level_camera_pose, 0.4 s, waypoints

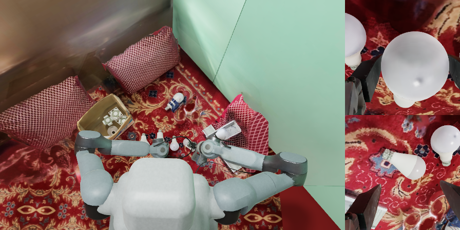R 149 1378 220, -19 96 20, -92 -24 31, 71. L -60 1458 235, -2 97 23, -99 2 -17, 69. Camera 1524, 1 96 29, 100 -1 0
R537845305481596520408476531071 L485865309498597523401502483069

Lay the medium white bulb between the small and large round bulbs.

R537845305481596520408475531072 L482873306496597523402500481083
